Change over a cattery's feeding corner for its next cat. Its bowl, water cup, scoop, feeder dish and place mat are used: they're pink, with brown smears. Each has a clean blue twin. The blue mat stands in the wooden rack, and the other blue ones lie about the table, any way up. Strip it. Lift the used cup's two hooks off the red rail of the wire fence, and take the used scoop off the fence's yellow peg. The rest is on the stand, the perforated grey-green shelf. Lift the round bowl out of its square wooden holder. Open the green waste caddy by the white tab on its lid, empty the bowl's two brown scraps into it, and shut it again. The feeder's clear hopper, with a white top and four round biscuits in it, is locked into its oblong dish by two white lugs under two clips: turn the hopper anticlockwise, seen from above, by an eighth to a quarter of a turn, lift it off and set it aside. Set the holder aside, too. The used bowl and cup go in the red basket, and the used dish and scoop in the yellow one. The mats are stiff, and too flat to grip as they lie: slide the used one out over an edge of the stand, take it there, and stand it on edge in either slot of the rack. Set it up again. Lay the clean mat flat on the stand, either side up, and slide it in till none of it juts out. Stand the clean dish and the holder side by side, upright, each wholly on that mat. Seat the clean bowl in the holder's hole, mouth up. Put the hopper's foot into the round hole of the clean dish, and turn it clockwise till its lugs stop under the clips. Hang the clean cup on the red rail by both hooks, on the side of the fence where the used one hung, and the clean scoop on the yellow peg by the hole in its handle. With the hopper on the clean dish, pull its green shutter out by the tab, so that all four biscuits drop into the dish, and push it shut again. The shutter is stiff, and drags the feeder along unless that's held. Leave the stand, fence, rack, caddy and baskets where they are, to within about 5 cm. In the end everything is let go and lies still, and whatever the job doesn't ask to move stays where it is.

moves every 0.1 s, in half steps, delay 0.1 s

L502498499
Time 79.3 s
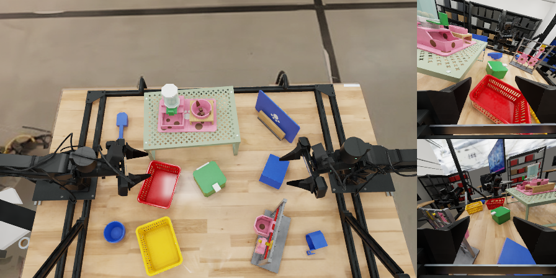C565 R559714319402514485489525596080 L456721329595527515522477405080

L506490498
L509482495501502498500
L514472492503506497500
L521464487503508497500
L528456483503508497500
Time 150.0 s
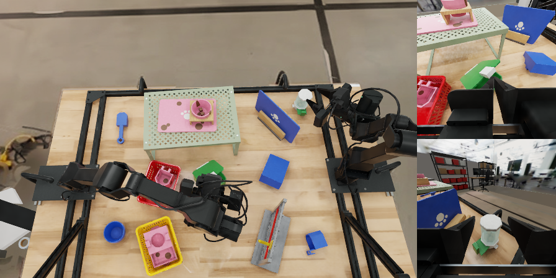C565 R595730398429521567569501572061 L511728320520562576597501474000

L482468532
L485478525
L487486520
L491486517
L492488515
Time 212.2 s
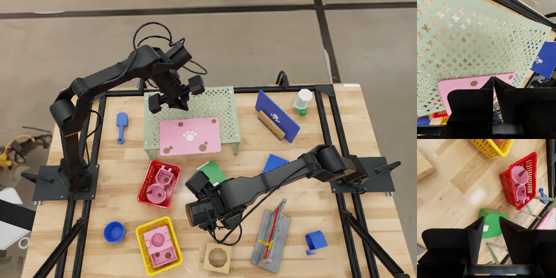C565 R504730306470590532435456562027 L488713378539591488591464520000

R495460547520520513500
R496474528513512509500
R499490511505504503500
hold
hold
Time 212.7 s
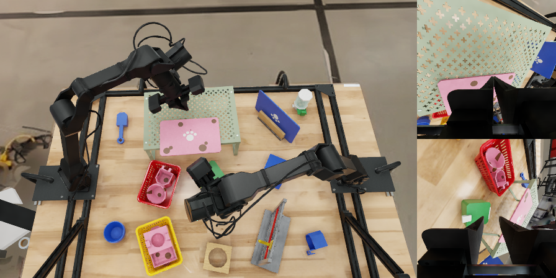C565 R502722316468580551449440562027 L488713378539591488591464520000

hold
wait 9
R496502507505504503500
R493504525513512509500
R490506551525522515500
R491506567533528521500
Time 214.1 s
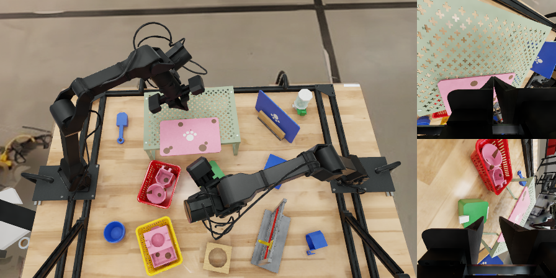C565 R501723319468576557454435560027 L488713378539591488591464520000

R492502573540532528500
R498498570542530529500
R501496560540526528500
R503494547532520524500
R505494530521512515500
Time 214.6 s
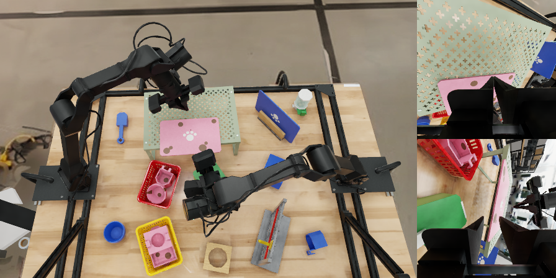C565 R500723336470545584484410541027 L488713378539591488591464521000

R503496512508506506500
hold
hold
hold
hold
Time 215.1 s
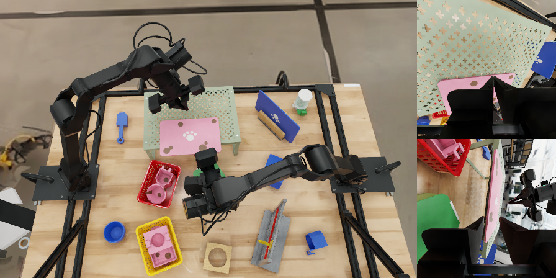C565 R500722338471538588490407536027 L488713378539591488591464521000

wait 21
R499500498500500500511
R498502501500500500511
R500500500500500500507
hold
hold
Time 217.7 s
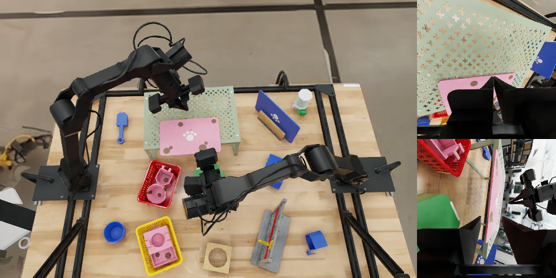C565 R500722338471538588490407536038 L488713378539591488591464521000

hold
hold
R496504507
R492508517
R491510526
R491510528
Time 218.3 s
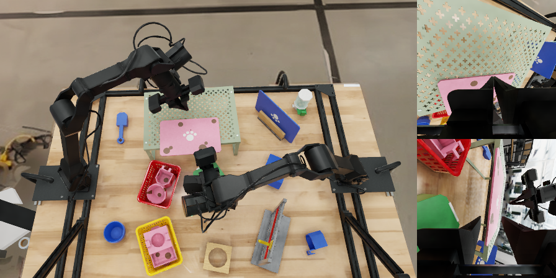C565 R499724340471538588490407536038 L488713378539591488591464521000

R492510521
R492508521
R494508521
R496504516500500500462
R499500504501500502462
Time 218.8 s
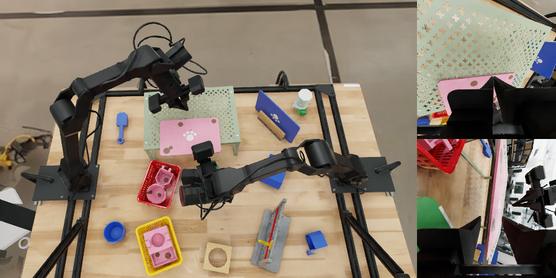C565 R497726346471538588489407536032 L488713378539591488591464521000

R500498500501500502475
R500500500500500500488
R499504498499500498490
R499504498499500498490
R500504500499500498490
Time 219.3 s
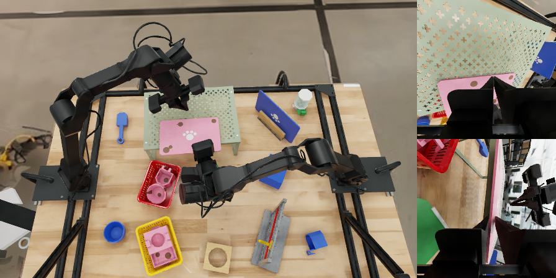C565 R497724347471536589492407535011 L488713378539591488591464521000

R502490499
R502472499
R502454499
R500440500
R502436499501500502492
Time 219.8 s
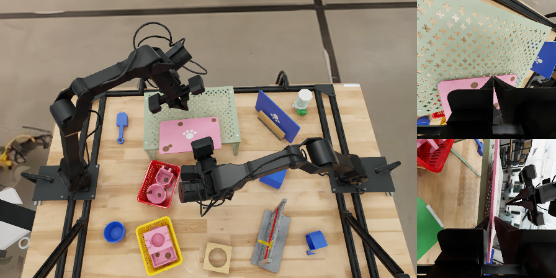C565 R497719347472537589491407536008 L488713378539591488591464521000

R502436499500500500494
R502442499501500502495
R502450501
R502472501
R501482502
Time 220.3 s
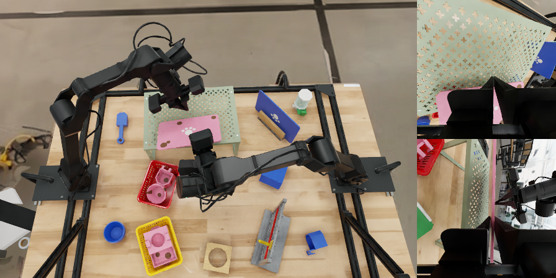C565 R497708346471539588489408537004 L488713378539591488591464521000

R501492502
R500492500
R500492500
R500492500
R501492502
R500496500
hold
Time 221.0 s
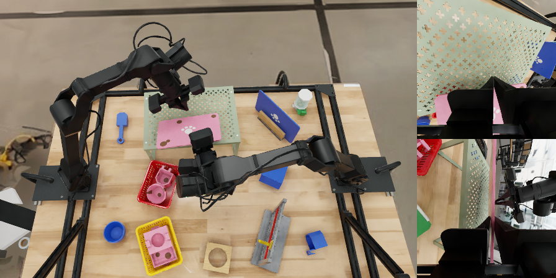C565 R497707346471538588489408537004 L488713378539591488591464521000

hold
hold
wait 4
L497496497
L486484496505500496500
L474472489511500495500
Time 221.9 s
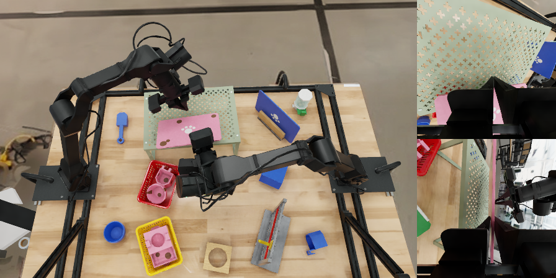C565 R497707346471538588490407537004 L488713378539591488591464521000

L461460487517500493500
L447452482521500492500
L437452477524500491500
L432454474527500492500
L426460474529498491500
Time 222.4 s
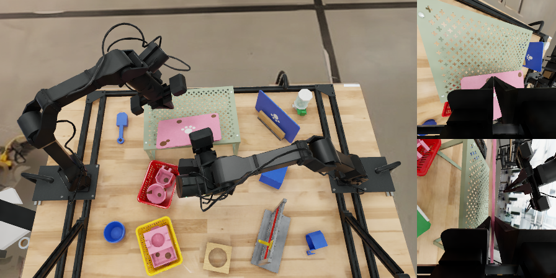C565 R497707346471538588490407537004 L475701373546589503588454514000

L423468473528498490500
L425476472526498490500
L432482474524498491500
L439490478523496493500
L449498484519496494500
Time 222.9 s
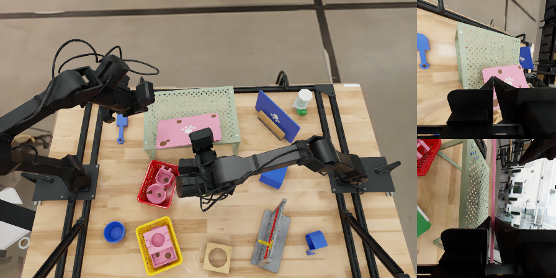C565 R497707346471538588490407537004 L457693366553582524584445504000

L463500488515498494500
L479500494510500497500
L491500498
hold
hold
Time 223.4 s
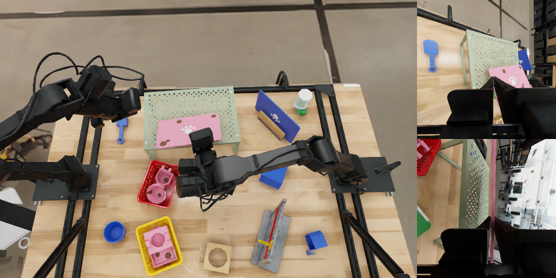C565 R497707346471538588490407537004 L450692364555577532582443499000

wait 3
R506496513496502501497
R524490553486508502497
R550482598474516505497
R581474633464522511497
R610472647456526515497
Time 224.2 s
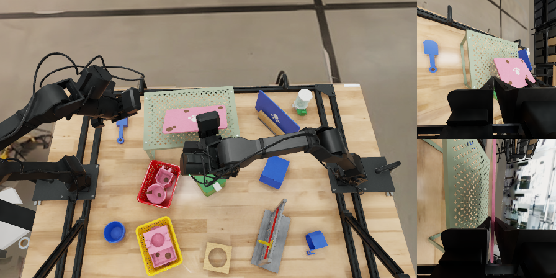C565 R504704359477548585496412548004 L450693364555578532582443499000

R633470640454526522497
R647472623456526528497
R649478596459524531497
R641480567466520533497
R620484540473516529497
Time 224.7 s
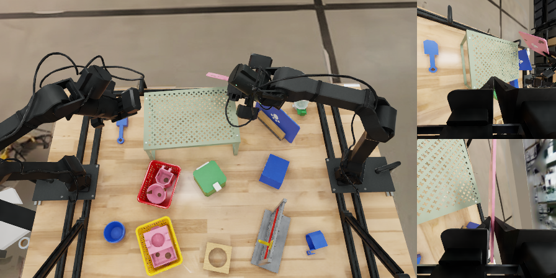C565 R538697389482572567528439574004 L450693364555578532582443499000

R590488521482510524497
R553494509490506515497
R521498502495502506497
hold
hold
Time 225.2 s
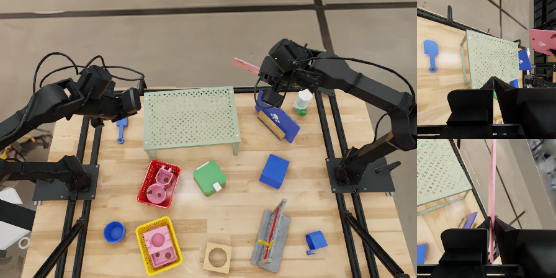C565 R554694393477577560542453578004 L450693364555578532582443499000

hold
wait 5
R514518498492506500497
R552558491468522505497
R593598477441544511497
R614614456425560516497
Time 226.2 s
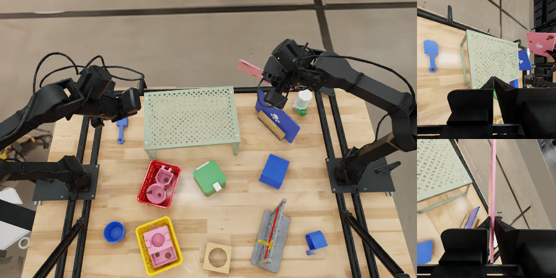C565 R560701391480584551550464579004 L450693364555578532582443499000

R604598442427562515497
R567560453451546512497
R527524478479520506497
R505504494
hold
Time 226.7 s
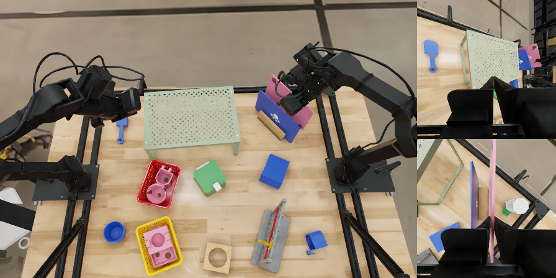C565 R577716381485597519579501561004 L450693364555578532582443499000

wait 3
R500504500
R500508500
R500512500
R499512498
R499508498
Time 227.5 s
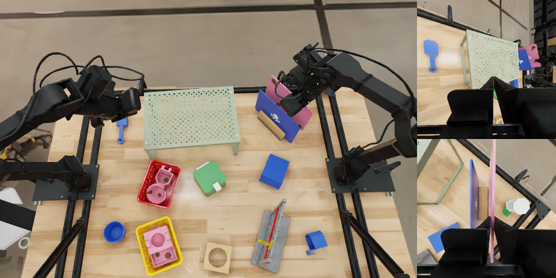C565 R577717381485597519579500561004 L450693364555578532582443499000

R500508500
R500508500
R500510500
R500512500
R500512500
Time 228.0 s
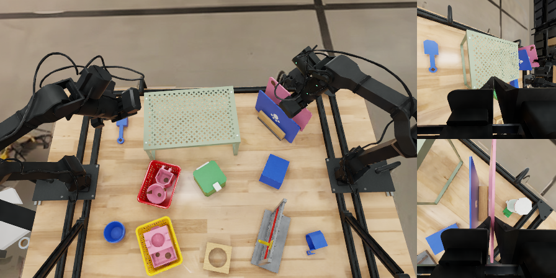C565 R577719381485597519579500561004 L450693364555578532582443499000

R500512500
R500510500
R502510499
R502510499
R499512498
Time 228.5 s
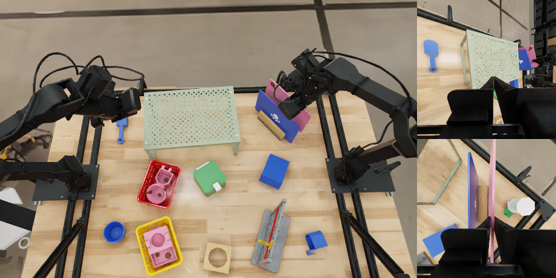C565 R577722381485597519579500561004 L450693364555578532582443499000

R498510501
R500510500
R500510500
R500512500
R500512500
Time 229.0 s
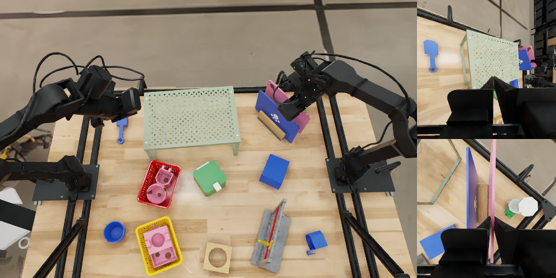C565 R577724381485597519579500561004 L450693364555578532582443499000

R500510500
R500512500
R500512500
R502512499
R500510500
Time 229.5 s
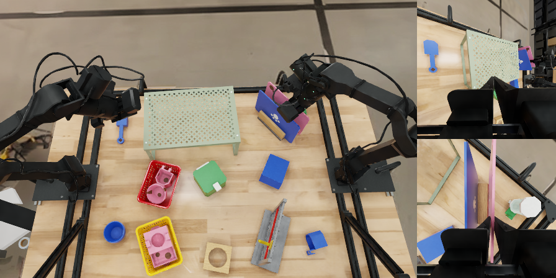C565 R577726381485597519579500561004 L450693364555578532582443499000

R500512500
R500508500
R501504498
hold
hold
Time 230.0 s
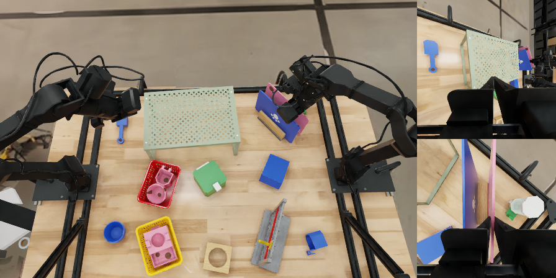C565 R577728381485597519579500561004 L450693364555578532582443499000

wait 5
R500500500500502500516
R500502500500502500516
R500500500500500500513
hold
hold
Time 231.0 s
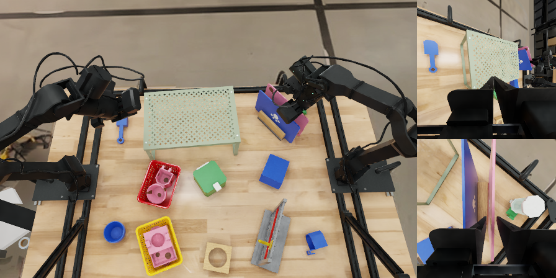C565 R577728381485597519579501561019 L450693364555578532582443499000

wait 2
R503480495
R508460491
R509442487
R508434485
R495458489
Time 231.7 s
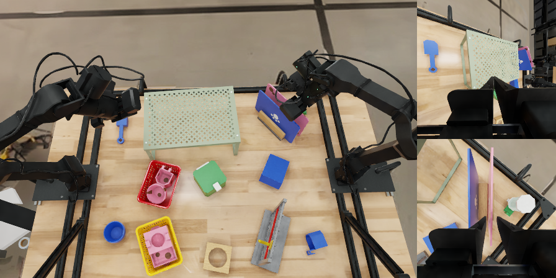C565 R578720379485597519579501561019 L450693364555578532582443499000

R481486493
R480502497
R481502499
R483504499
R481502499
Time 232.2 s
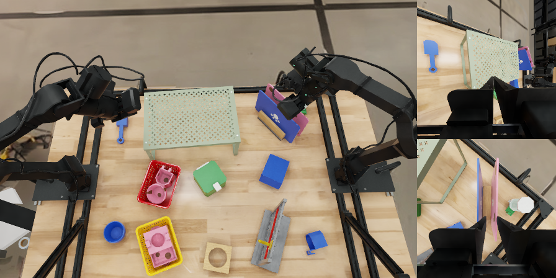C565 R574716378485597519579501561019 L450693364555578532582443499000

R485502500
R489502499
R490502501
R490502501
R487502500
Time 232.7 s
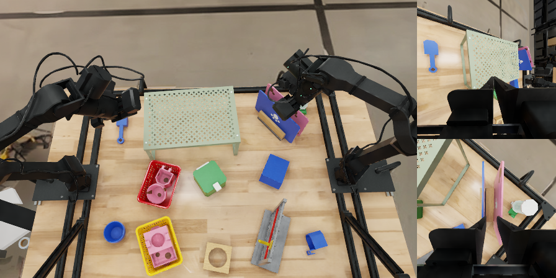C565 R571717378485597519579500561019 L450693364555578532582443499000

R489502499
R489500499
R492502500
R489502499
R494500500
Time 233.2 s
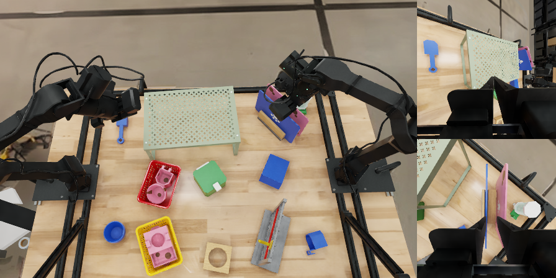C565 R568717378485597519579500561019 L450693364555578532582443499000

R492500500
R492502500
R489502499
R492500500
R492502500
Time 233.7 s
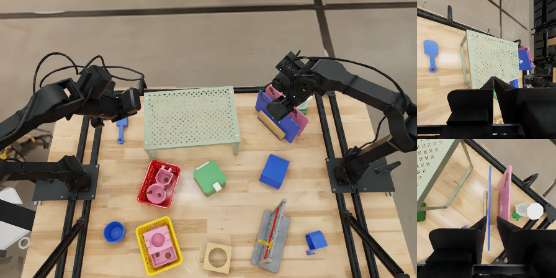C565 R566717378485597519579500561019 L450693364555578532582443499000

R494500500
hold
hold
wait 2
R501510502
R497516505
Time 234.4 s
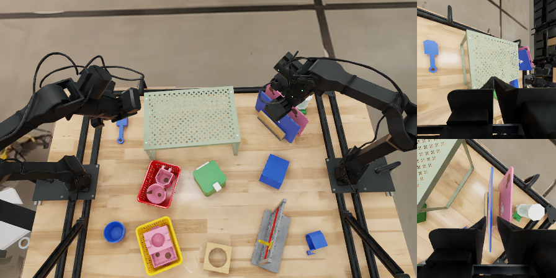C565 R565718378485597519579500561019 L450693364555578532582443499000

R495526506
R495528506501500502500
R497522503
R497520505
R495524506
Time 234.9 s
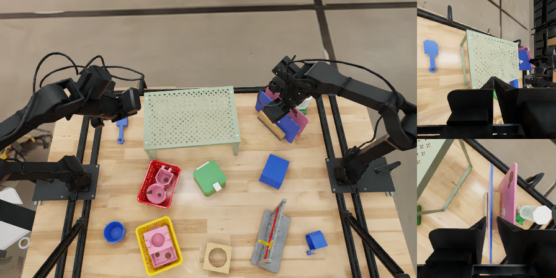C565 R564723379484597520580500561019 L450693364555578532582443499000

R497522505
R497518503
R497518503
R498514501500500500481
R500506500500500500481
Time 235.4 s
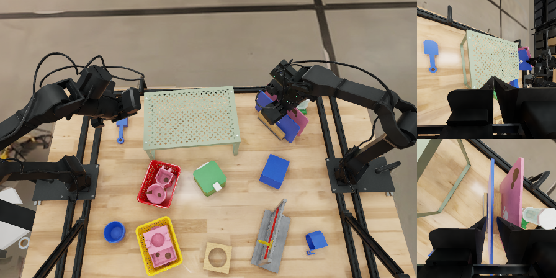C565 R564728380484597520580500560014 L450693364555578532582443499000

R499502498499500498491
hold
hold
hold
R500490500
